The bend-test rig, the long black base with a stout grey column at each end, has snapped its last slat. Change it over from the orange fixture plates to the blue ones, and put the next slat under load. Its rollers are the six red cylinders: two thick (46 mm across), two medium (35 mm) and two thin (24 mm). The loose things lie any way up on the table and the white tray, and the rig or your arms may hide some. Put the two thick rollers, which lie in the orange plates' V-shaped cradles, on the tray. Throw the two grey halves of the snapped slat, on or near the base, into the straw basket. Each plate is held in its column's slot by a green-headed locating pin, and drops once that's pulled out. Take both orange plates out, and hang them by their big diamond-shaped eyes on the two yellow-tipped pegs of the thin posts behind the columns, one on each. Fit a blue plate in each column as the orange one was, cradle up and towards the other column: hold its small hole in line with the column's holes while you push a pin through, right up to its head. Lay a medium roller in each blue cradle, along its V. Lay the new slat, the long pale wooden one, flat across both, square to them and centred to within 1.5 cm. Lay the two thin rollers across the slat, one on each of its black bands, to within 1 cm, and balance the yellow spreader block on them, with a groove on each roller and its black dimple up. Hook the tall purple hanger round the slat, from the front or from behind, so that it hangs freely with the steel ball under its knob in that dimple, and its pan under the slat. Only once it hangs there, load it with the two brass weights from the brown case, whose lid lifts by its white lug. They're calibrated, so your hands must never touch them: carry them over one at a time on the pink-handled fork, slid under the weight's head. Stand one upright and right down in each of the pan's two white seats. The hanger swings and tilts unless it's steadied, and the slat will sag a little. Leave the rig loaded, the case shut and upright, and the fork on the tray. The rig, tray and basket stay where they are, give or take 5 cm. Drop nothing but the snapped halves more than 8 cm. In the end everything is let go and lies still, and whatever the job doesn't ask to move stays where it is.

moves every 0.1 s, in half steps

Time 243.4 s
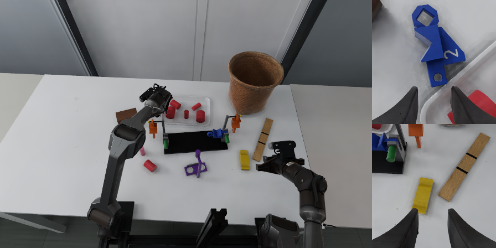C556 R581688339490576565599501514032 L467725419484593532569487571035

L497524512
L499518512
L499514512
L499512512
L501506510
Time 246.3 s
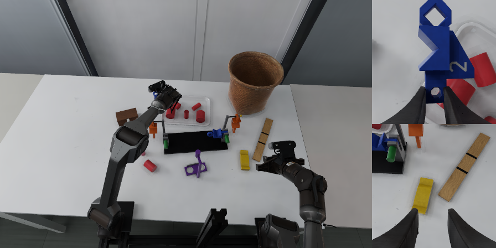C556 R581688339490576565599501514032 L475711419479586546589497545020

L531440478513542523490
L533438480515544523490
L533438478517544521490
L533440476517546521490
L533442474517546519490
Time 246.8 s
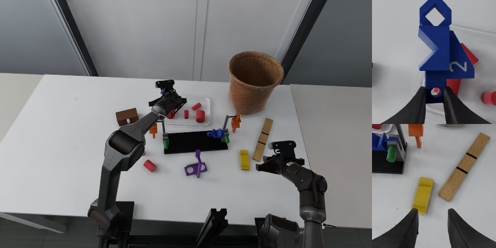C556 R581688339490576565599501514032 L480700414483578560598509517020

L533444472517546517490
L530444470517546517490
L528446468519546517490
L528448466519546515490
L528452464519546513490
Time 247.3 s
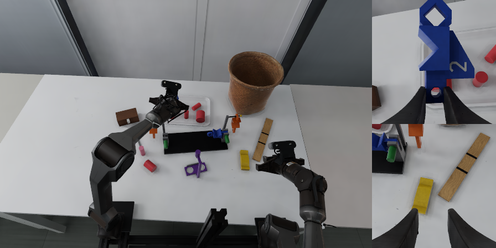C556 R581688339490576565599501514032 L484690408495570571597520487020

L528454464521546513490
L528456462521548513490
L528460462521548513490
L528462460523546511490
L528464460523546511490
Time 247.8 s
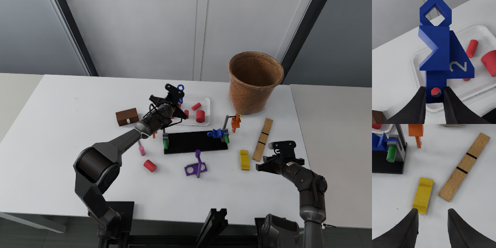C556 R581688339490576565599501514032 L488684400514561578586532460020

L526468461525546511490
L526470461525546511490
L528478458523546509490
L526482457521546509490
L526486459523546509490
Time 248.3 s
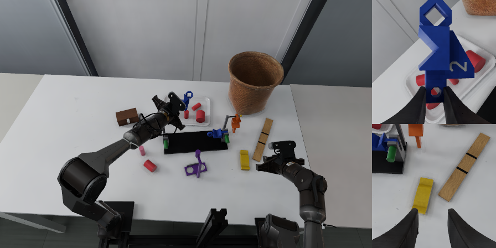C556 R581688339490576565599501514032 L493680392535551578565546440020

L524488461523544509490
L520488469520534503490
L517486477518526501490
L517484481522526503490
L517484479528530506490
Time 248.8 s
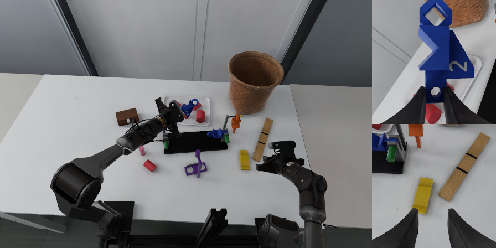C556 R581688339490576565599501514032 L496680386551543574547558434020

R480498509498492504492 L521488477533534508490
R461496518496484508492 L525492475530536506490
R438490529497476512500 L525496477528536506490
R426494536495470516500 L527500476527534509490
R436496532495474514500 L523506483520526507490
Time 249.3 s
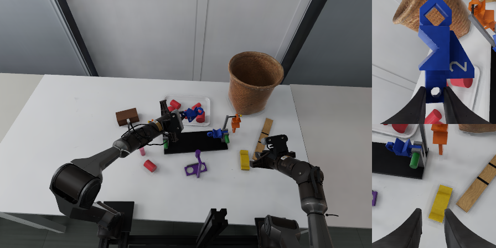C556 R571686343477575562596508527024 L500679382566533568526575439020

R434494534495474514500 L523512485518526507490
R428494538495472514500 L523514487521526509490
R434496534497474512500 L521514487518524507490
R432496534497472512500 L523516487519524509490
R428496536495470514500 L525520489521524511490
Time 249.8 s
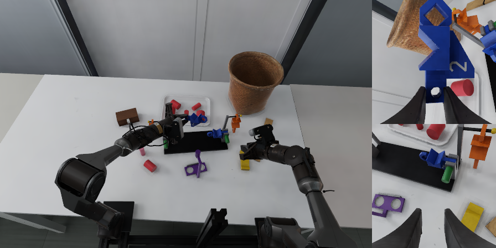C556 R558685350459574553588518544024 L504682380575529560510584447020

R436494534497474512500 L524518491519522509490
R432494530495472512500 L524520493519522509490
R433496528495472512500 L524520495519522509490
R441498521495476510500 L522514495516520507490
R449500517497478510500 L522508499514516507490
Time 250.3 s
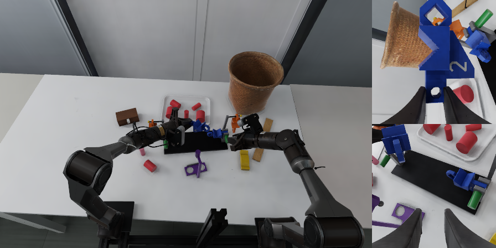C556 R546683357444571543577526558024 L508687378581529552495590457020

R457502514496480508500 L520504501512514505490
R461502512496482506500 L518504501512512503490
R466502510496486506500 L516502501510510501490
R476504505496490504500 L512498501506506500490
R480504503496492504500 L512496501504506500490
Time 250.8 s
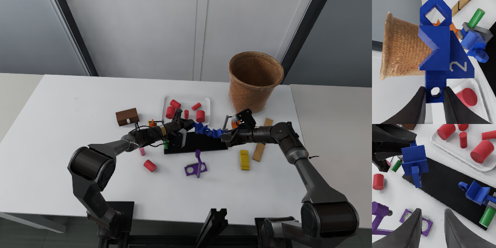C556 R540682360438568538571529564024 L510689378583529548488593464020

R480504503496490502500 L512498501504506500490
R478502503496490502500 L512500501504506500490
R478504503496490504500 L512500501506506500490
R478504503496490504500 L514500501506506500490
R482506501496492502500 L512496501504506498490
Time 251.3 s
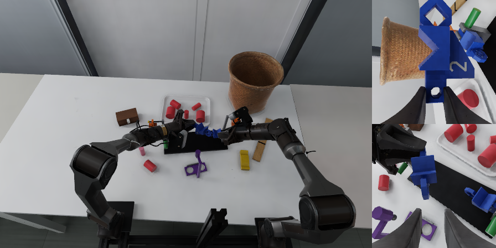C556 R537682362435567535568531567024 L511691378584530546484594468020

R486504499496494502500 L510494499
R492506496 L508492500
R494506496 L506492500
R494506496 L506494502
R494506496 L506494502
R494506496 L506492502
R494506496 L506492502
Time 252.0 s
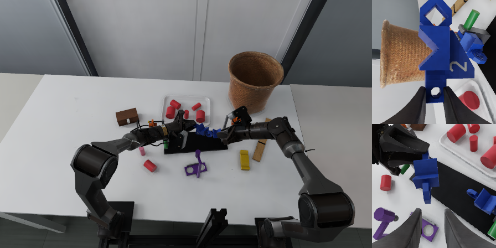C556 R536682362434567533567532567024 L512691378584530545483594469020

R494506498 L506492502
R496504498 L506492502
L506492502
L506492502
L504494502
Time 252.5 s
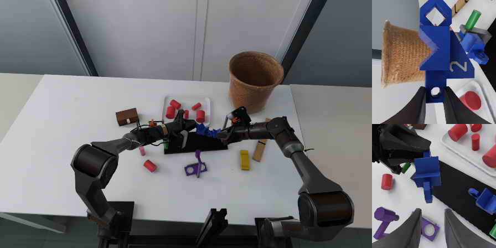C556 R536682362434567532566533567024 L512690378585529545484594470020

L502496502
hold
hold
R494500502500498500500 L504502500500500500490
R490500505500496502500 L506504500502502502490
R488498507 L506506502
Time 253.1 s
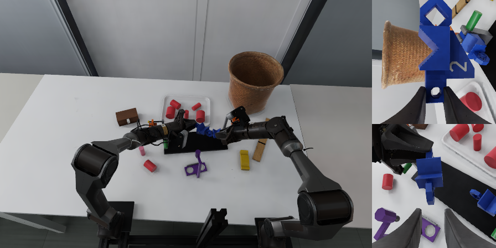C556 R535683362433567531565533568024 L512690378585529545484594470020

R492498504 L504502502
R496496502
hold
hold
hold
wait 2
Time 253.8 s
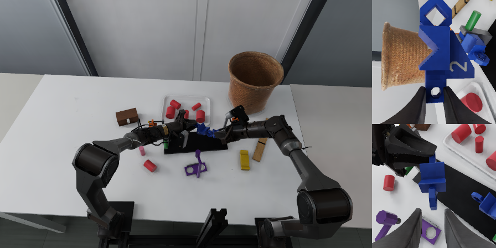C556 R534682362432567531564533569024 L513691378585529544483594471020

hold
hold
R494506502504498496500
R488512503510496491500
R480520507513498487500
R483526511517498483500
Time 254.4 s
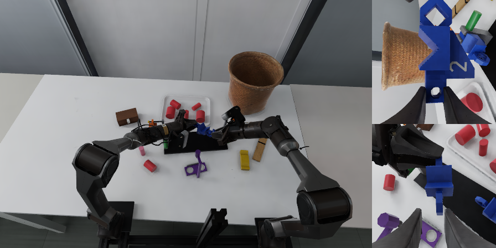C556 R530683362433567532563529572024 L513691378585529544483594471020

R491526511513500485500
R495528510507502490500
R497528510504502494500
R497526510
R496526508
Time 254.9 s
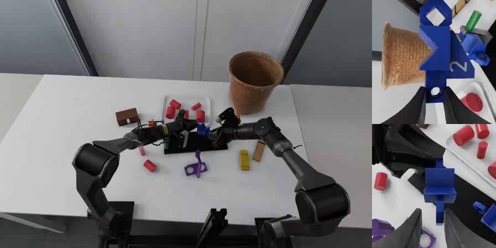C556 R527686364436569534564523574024 L513691378585529544483594471020

R496520506
R496518506
R494520506
R496520508
R500516506
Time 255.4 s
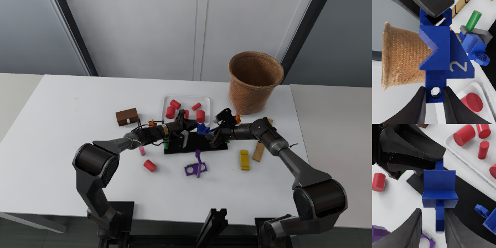C556 R525688365436569534563522574024 L513691378585529544483594471020

R502512504
R504510502502502498476
R504508502502502498476
R502508498500500498490
R500506494500500498493
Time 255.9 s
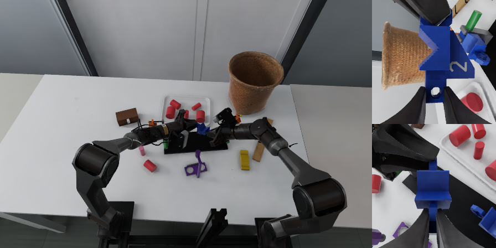C556 R526689366437569536565521573008 L513691378585529544483594471020

R500506494500500498493
R500506494500500500493
R500506492
R500508492
R500506494
R500506494
R500506492
R500506492
R500506492
R500506492
R500506492
R500506494
R500506494
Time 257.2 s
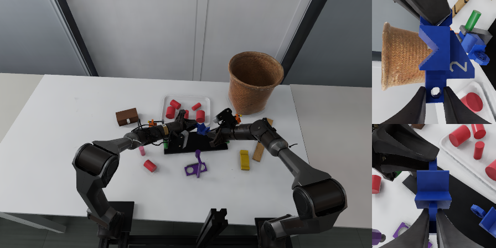C556 R526689366437569536565522572008 L513691378585529544483594471020

R500504494
R500504494
R500504496
R500504496
R500504496
R500504496
R500504496
R500504496
R500504496
R500502498
R500502498 L500500500500500500522
L500500500500500500522
L500500500500500500517
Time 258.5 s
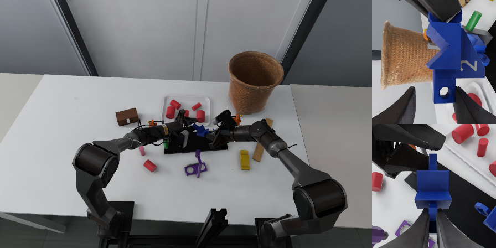C556 R525691365437569535565522573008 L513691378585529544484594469040

R502494506
R505492510
R505492510
R505492510 L500502498504502504500
R505492510
R505492510
R504494508
R504494508
R502494508
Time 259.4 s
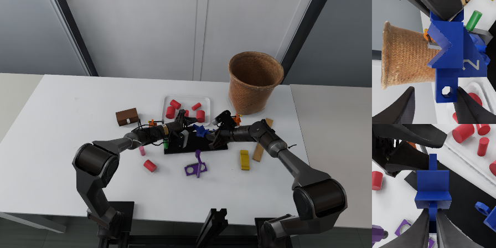C556 R526691365437570535565522573008 L513691378585529544484594470041

R500494506
R500494506
R500494506
R500494506
R500494506
R500494506
R500494504
R502496504
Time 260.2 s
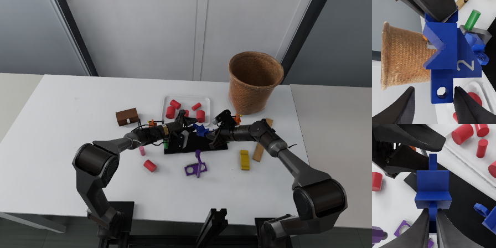C556 R526690365437569535565521573008 L513691378585529544483594471041

hold
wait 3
L479492489
L457486478
R492500504502492500493 L440484471490492495500
R484502507504482500493 L436484469479484489500
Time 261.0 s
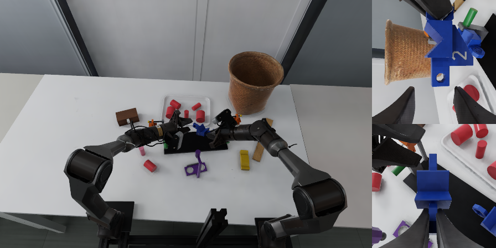C556 R526690366437569535563520575008 L506688375584530546484594470041

R475506511508470500493 L449488475471476484500
R467508514508462500493 L459490480467472482500
R459510518510458499493 L465494488465468482500
R455512520512456499493 L466494492465464482500
R453516521512454499493 L467492492465464480500
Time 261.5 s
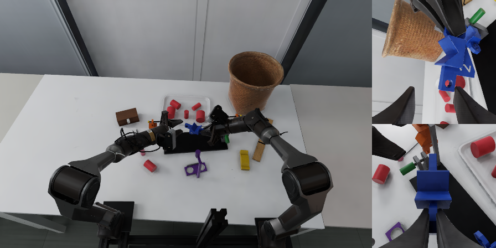C556 R519692371430568522542514590008 L498684372576531557501587451041

R449518521512454501493 L471494488465464480500
R445522519512454501493 L473494487465464480500
R441526517512454501493 L473494487465464482500
R441530515510456501493 L473494487465462482500
R441532515510458499493 L475496487465462480500
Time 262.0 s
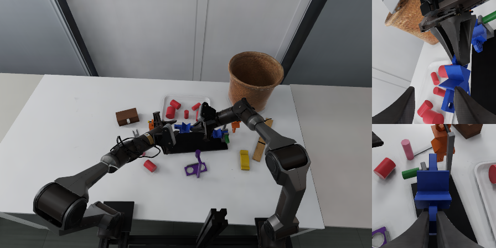C556 R509698377426567506513506599008 L493681369565535567525574437041

R447534511508462500493 L477502481463464482500
R450536509508464500493 L481506479461464482500
R458538504506472500493 L483508481465468484500
R462542500504478500493 L485504487471472488500
R470538496502486500493 L485496491475468485500
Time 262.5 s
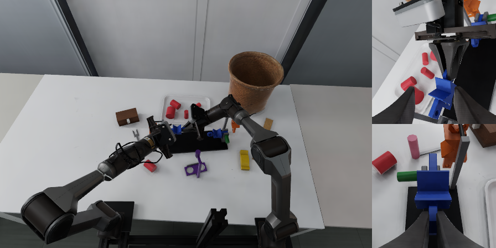C556 R500705380426567494494502600008 L489682365553546572545556431041

R477532491500492500493 L485490491475466483500
R485518491 L484486495477460481500
R490508495 L482486497479458481500
R492504496 L482490497479458481500
R492502498 L484496495477460481500
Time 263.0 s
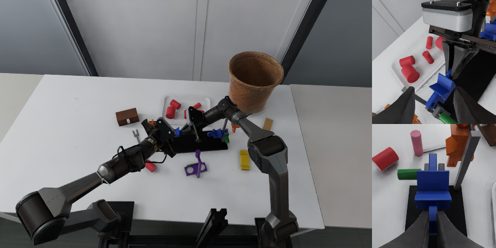C556 R499708379426567492491502600008 L486680363539552576568539439041

R492502498 L486504493475462481500
R492502498 L487510491473462479500
R492502498 L487518491471460480500
R492502498 L490524493471460482500
R494500498 L492534494471462482495
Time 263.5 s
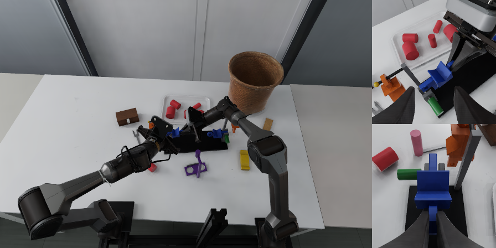C556 R498709379426567492491502600008 L484681361526561575587519454040

R496500498 L492540496471462482495
L492548496471462482495
L494552498471462482495
L494560500471462482495
L492566502471462482500
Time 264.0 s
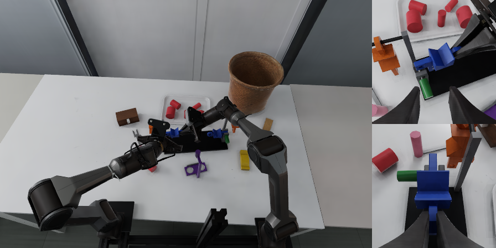C556 R498709379426567492491501600008 L482691361516572568597501476031

L492570504473464483500
L490574507475466483500
L496554504483478489500
L498550504485482491500
L498550504485484491500
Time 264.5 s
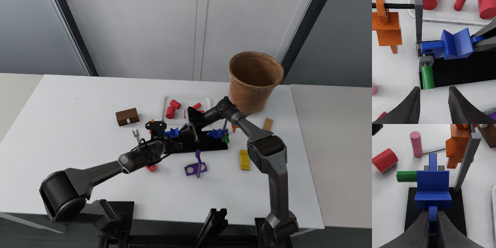C556 R498709379426567492491501600008 L481701362511579561599490495031

L496550504487486491500
L496546502488488493500
L498542502490490495500
L498536502492492496500
L498534500492492496500
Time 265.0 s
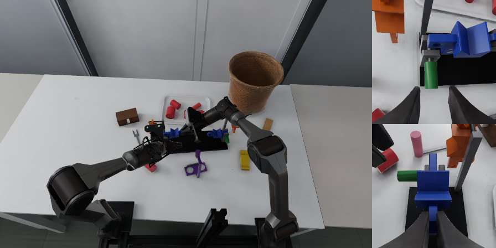C556 R498709379426567492491502600008 L480707363510582557599486504031

L498528500494494496500
L498526500494494498500
L496528500494494498500
L496530500494494498500
L498524500494496498500
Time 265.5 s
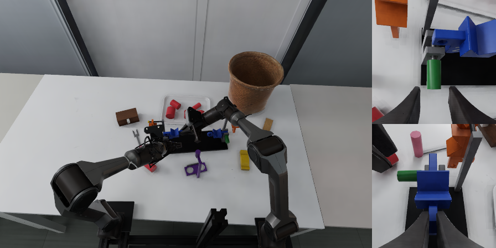C556 R498709379426567492491502600008 L480710363509583555598484508031

L498518500
L498514498
L498512498
L500512498
L500512498
L500512498
L500512498
L500512498
L498510498
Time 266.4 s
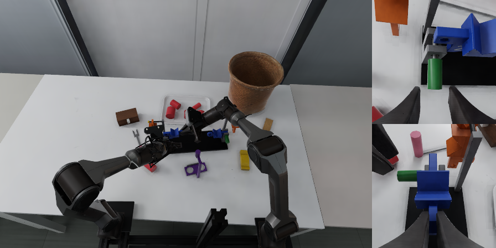C556 R498709379426567492491502600008 L480712363509584554598484509031

L498508500
L498504500
hold
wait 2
R500502500 L503514510
R498506502 L505526518498500498500
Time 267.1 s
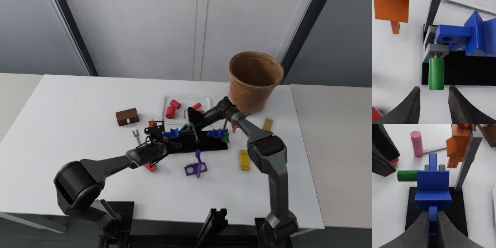C556 R498709379426567492491502600008 L480714363509584553598484509031

R496510502 L507532524
R496512502 L507530526
R496512502 L507522524
R498510502 L505514520
R500508500 L505504514
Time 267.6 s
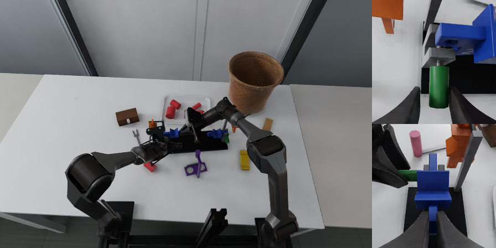C556 R497710379426567493491501600008 L480720367509585552598484509031

R500506500 L505498510
R500506500 L504496508502500500495
R500506500 L504494508502500500495
R500506500 L504494508502500500495
R500506500 L502492506502500500495
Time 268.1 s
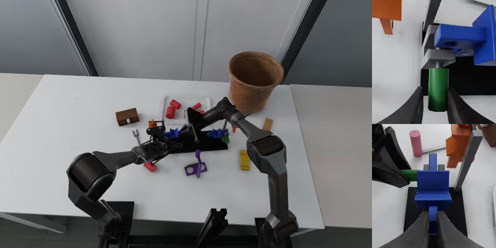C556 R497710379426567492491501600008 L480720367509585552598484509024

R500506500 L502494506502500500495
L502494506502500500495
L502494506502500500495
L500494506502500500495
L500494506502500500495
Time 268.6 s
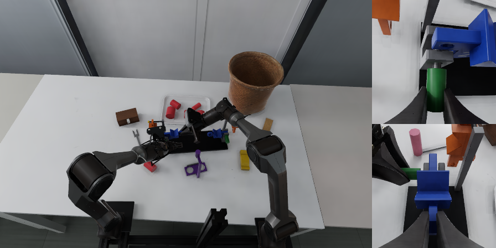C556 R497711379426567492491502600008 L481720367510585552598484509017

L500494504502500500495
L500494504502500500495
L500494504502500500508
L500494506
L500494504
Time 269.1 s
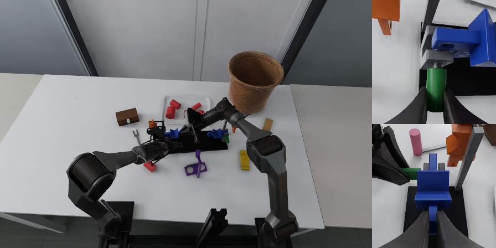C556 R497711379426567492491502600008 L481720367510585552598484509017

L500494504
L500496504
L500496504
L500494504
L500494504
L500496504
L500496504
L502494494
L501496486
L501496480500500500500
L501496478
L499494482
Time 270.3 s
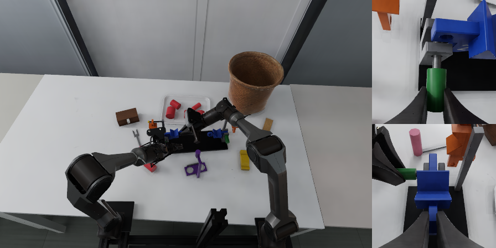C556 R497711379426567492491502600008 L481720365510585552598483509017

L499496482498500500500
L499496480
L501496478
L501496482
L499496488
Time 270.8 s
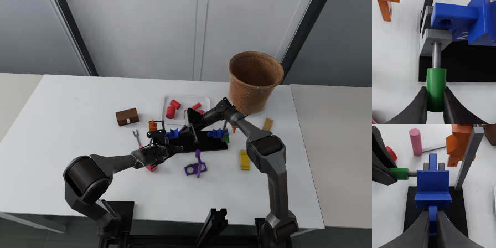C556 R497711379426567492491502600008 L481720362510585551598483509017

L498496492
L498496494
L498496494
L500496496
hold
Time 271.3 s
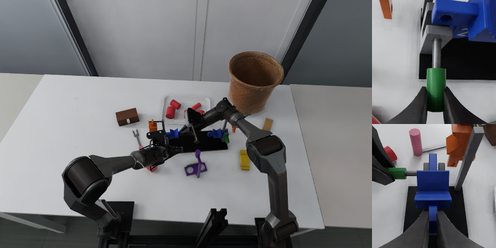C556 R497711379426567492491502600008 L481720361510585551598483509017

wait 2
R500502502 L500498496
R498506504 L500500494
R498508504 L500500496
R498510504
R498510504
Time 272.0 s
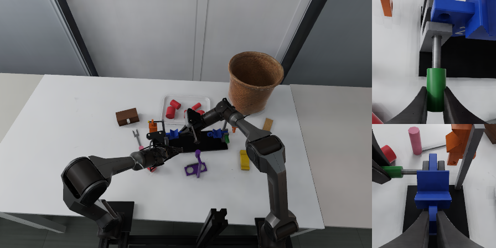C556 R497712379426567492491502600008 L481720361510585551598483509017

R498510502
R498508502
R500506502
hold
hold
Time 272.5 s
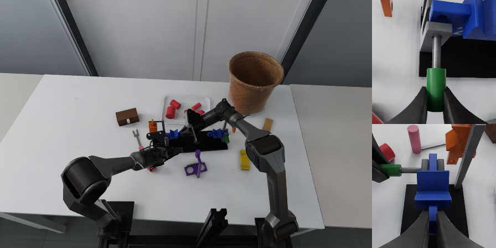C556 R497713380426567492491502600008 L481720361510585551598483509017

hold
R500508500
R500512500
R500516500
R500518500
R500518500
